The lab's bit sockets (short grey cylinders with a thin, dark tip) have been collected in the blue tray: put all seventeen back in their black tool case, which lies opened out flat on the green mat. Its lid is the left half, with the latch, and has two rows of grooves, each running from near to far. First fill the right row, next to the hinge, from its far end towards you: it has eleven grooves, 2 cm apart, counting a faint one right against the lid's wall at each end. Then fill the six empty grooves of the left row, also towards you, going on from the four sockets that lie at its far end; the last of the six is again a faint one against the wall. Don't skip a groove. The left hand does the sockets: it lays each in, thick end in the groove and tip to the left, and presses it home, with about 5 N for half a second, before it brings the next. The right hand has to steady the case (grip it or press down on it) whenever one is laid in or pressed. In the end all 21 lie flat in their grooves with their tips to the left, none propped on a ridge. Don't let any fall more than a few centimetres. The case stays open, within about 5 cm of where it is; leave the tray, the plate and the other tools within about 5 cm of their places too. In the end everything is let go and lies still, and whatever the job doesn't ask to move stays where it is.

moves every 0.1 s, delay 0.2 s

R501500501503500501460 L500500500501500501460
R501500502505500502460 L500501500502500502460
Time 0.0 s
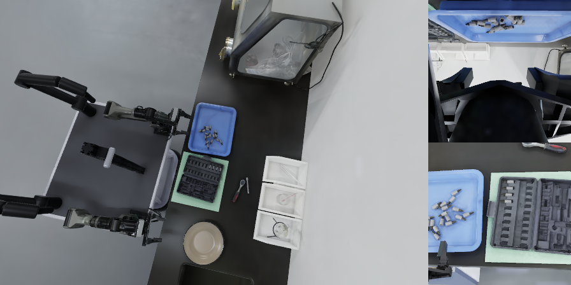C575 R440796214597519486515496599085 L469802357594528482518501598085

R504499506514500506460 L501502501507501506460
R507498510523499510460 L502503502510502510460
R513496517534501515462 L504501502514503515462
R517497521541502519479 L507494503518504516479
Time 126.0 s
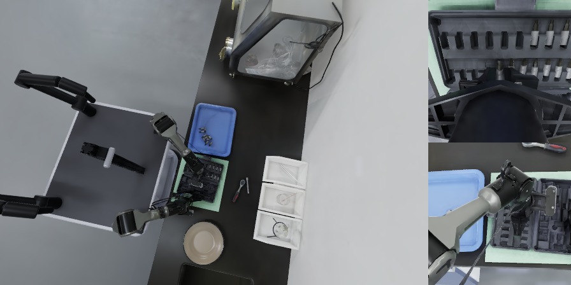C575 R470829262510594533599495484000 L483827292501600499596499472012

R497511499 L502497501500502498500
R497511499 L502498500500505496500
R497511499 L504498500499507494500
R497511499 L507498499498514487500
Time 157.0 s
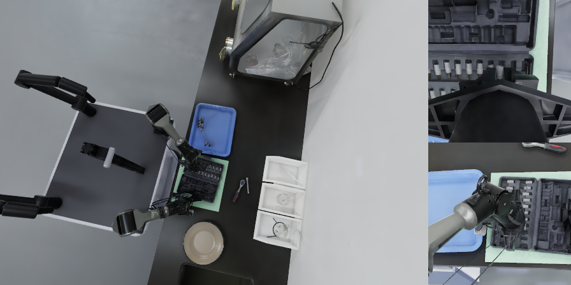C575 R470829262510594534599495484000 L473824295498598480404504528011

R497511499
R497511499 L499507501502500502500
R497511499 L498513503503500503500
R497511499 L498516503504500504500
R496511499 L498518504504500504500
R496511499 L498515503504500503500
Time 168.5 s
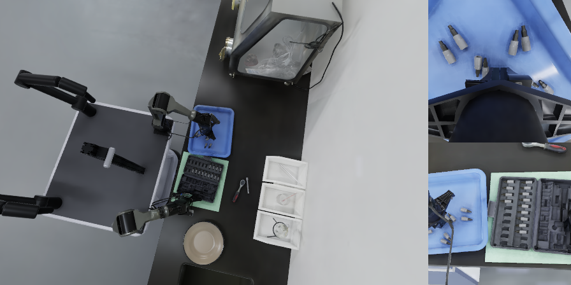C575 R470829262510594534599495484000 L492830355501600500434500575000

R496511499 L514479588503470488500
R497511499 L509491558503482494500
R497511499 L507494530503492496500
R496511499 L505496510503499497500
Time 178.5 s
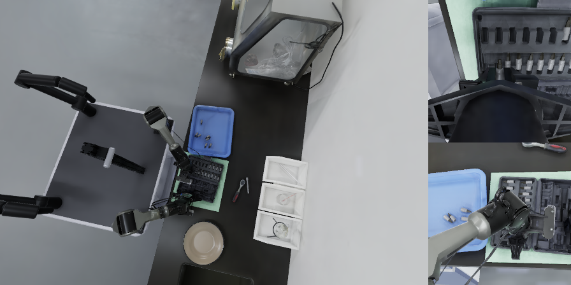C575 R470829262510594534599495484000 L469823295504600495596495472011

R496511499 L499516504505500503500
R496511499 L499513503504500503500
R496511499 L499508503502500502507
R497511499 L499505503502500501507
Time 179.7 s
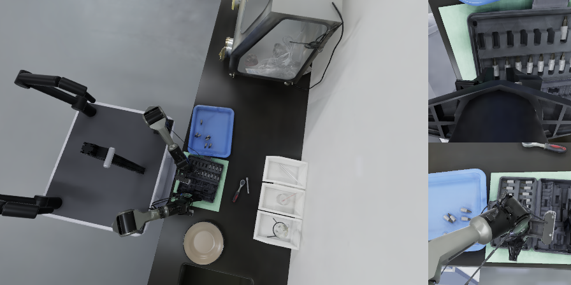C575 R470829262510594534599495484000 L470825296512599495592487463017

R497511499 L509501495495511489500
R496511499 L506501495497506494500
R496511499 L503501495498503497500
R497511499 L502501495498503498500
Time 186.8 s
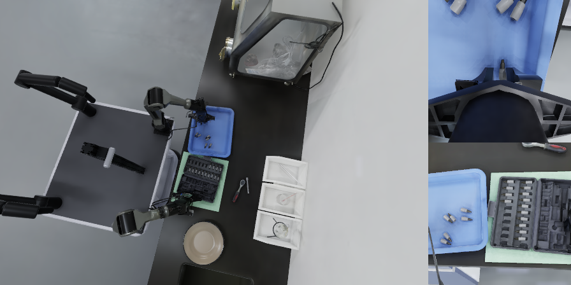C575 R470829262510594534599495484000 L485830374500600501401500511015

R496511499 L495512499
R497511499 L495512500
R496511499 L494512500
R496511499 L495512500
R497511499 L495512500
R496511499 L494512500
R496511499 L494512500
R497511499 L495512500500500503514
R497511499 L495511500500500503514
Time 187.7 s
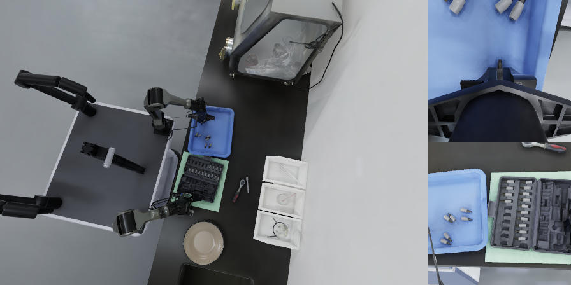C575 R470829262510594534599495484000 L485830374499600500401499511008

R496511499 L495497500500500503508
R496511499 L497478500
R496511499 L500464510502497490500
R497511499 L503453520504493479500
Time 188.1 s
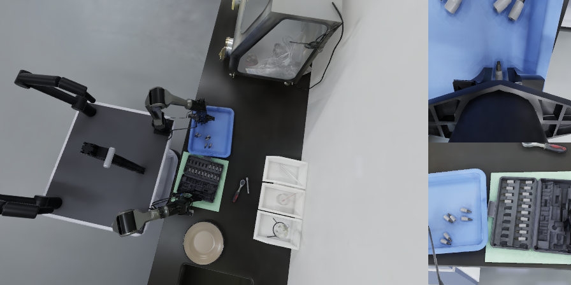C575 R470829262510594534599495484000 L484831374497600500401497511021

R497511499 L504466528504490480500
R496511499 L505483530504490485500
R496511499 L505495520503494492500
R496511499 L505498511502498495500
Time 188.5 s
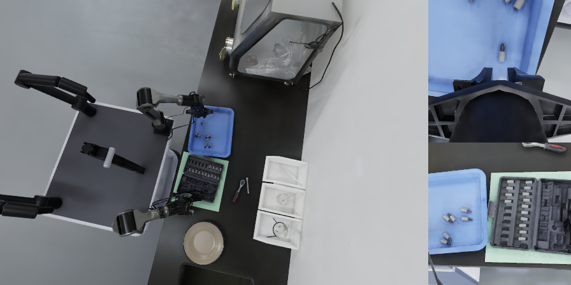C575 R470829262510594534599495484000 L485820380512599503401512502021

R496511499 L504498505502500496500
R497511499 L504498503502501496500
R497511499 L504498502502501497500
R496511499 L504498502502501497500
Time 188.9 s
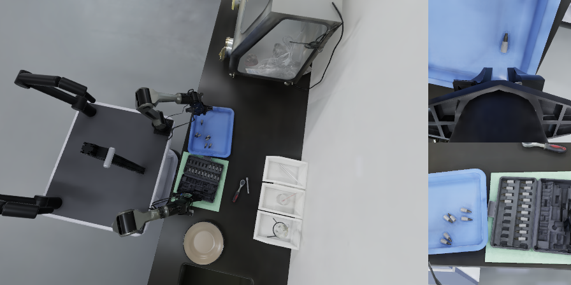C575 R470829262510594534599495484000 L485820383515599504401515498021

R496511499 L503498502501501497500
R496511499 L502498502
R497511499
R496511499
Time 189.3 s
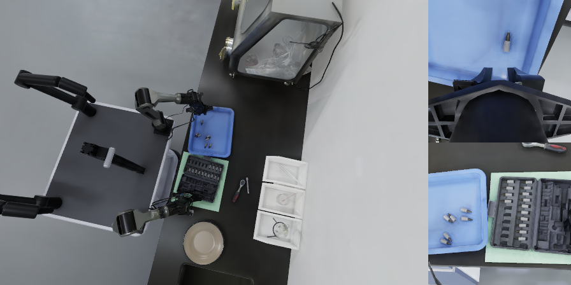C575 R470829262510594534599495484000 L486819383518598505402518498021

R496511499
R496511499
R497511499 L503499491500503500500
R497511499 L506498482500506500500
R496511499 L514498459499513502500
R496511499 L521498440498519503500
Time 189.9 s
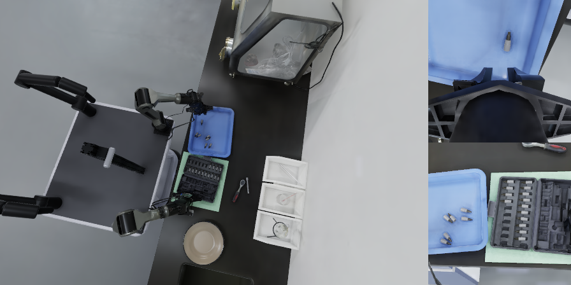C575 R470829262510594534599495484000 L487819382518598505402518501021

R496511499 L525499427498522504500
R497511499 L524502422498522505500
R496511499 L523509421499519507500
R496511499 L522515422499516509500
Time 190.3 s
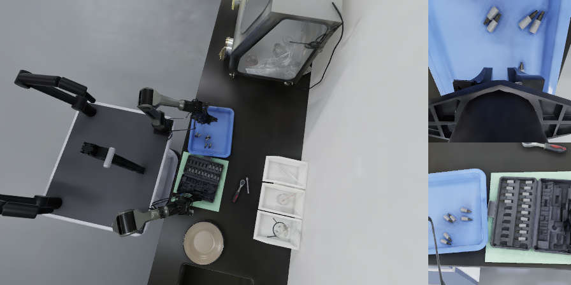C575 R470829262510594534599495484000 L495818361518598500405518526021

R497511499 L516517440500511509500
R497511499 L510516457500507508500
R496511499 L501509477500502506500
R496511499 L497503488500500504500
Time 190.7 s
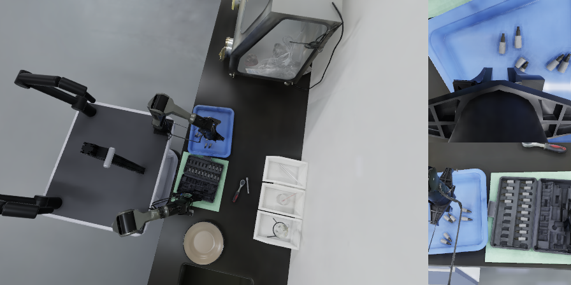C575 R470829262510594534599495484000 L504824340512599497410512542021

R497511499 L496499494
R496511499 L495498496
R496511499 L495498497
R496511499 L495497497
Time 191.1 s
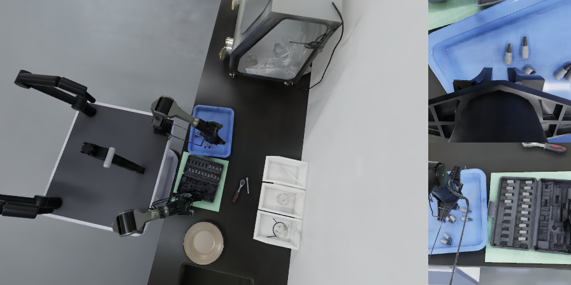C575 R470829262510594534599495484000 L504825338510599497410510542021

R497511499 L496497497
R496511499 L498498497
R496511499 L499499498
R496511499
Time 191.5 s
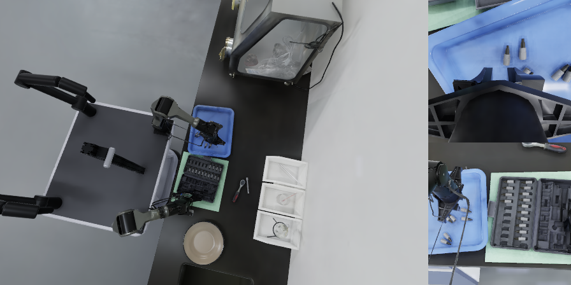C575 R470829262510594534599495484000 L503825338509600498410509542021

R497511499
R497511499
R496511499 L499505501501500502500
R496511499 L497510501501500503500
R497511499 L496516502502500505500
R497511499 L495520502502500506500
R496511499 L495520503502500506500
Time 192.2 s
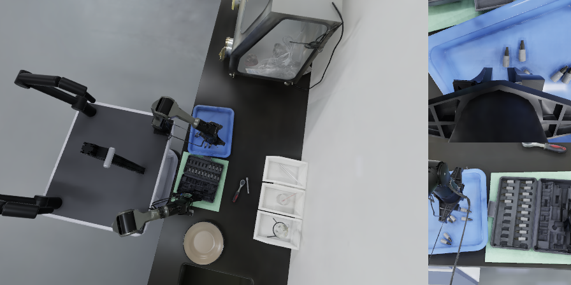C575 R470829262510594534599495484000 L503826337507600498409507542021

R496511499 L495518502502500505500
R497511499 L496513502502500504500
R497511499 L497510502501500503500
R496511499 L498507502
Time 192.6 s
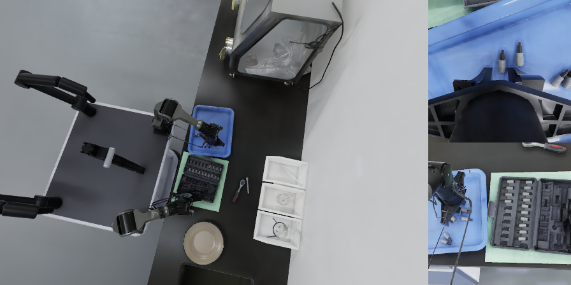C575 R470829262510594534599495484000 L501832338500600500409500542021

R496511499 L498506502
R496511499 L498506502501500502486
R496511499 L498506501501500501486
R496511499 L498506502501500502495
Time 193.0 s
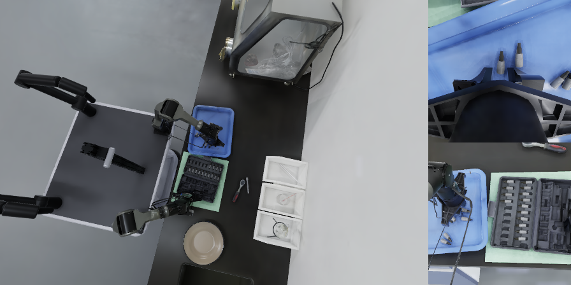C575 R470829262510594534599495484000 L501832338500600500409499541017

R496511499 L497506502
R497511499 L497505502
R497511499 L498505502
R496511499 L498505502
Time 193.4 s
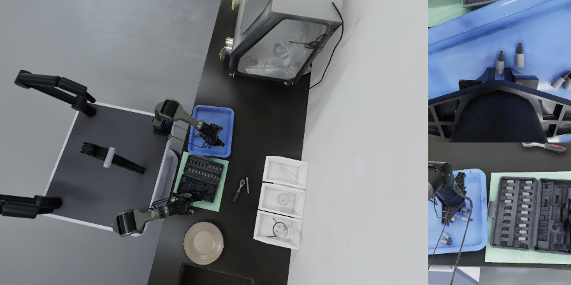C575 R470829262510594534599495484000 L501832338500600500409499541011

R496511499 L497505502
R497511499 L497505502
R497511499 L498505502
R496511499 L497495502
R496511499 L497484502
R496511499 L496477501500503499500
R497511499 L497472499498505495500
R496511499 L495465494497513491500
R496511499 L491462490497520490500
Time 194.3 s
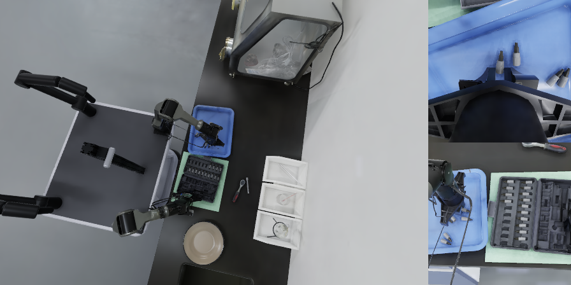C575 R470829262510594534599495484000 L501828338500600500409499542011

R497511499 L484472484499532494500
R497511499 L480484480501540498500
R496511499 L476493475502550500500
R496511499 L473496472502555500500
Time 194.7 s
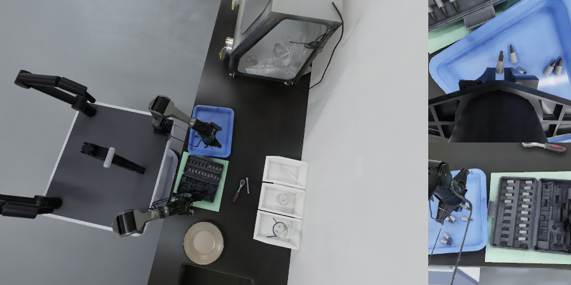C575 R470829262510594534599495484000 L498820334506600497422507562011

R496511499 L472496470502560500500
R497511499 L472496470501561499500
R496511499 L472496470501562499500
R496511499 L472495470500563499500
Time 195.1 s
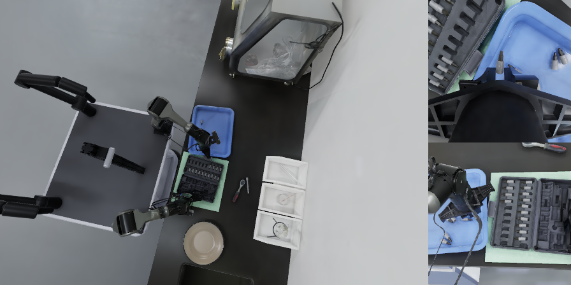C575 R470829262510594534599495484000 L489820324502600497481504598011

R496511499 L472495469499563499500
R497511499 L472495469499563499500
R497511499 L473494468498563499500
R496511499 L473495467498563499500
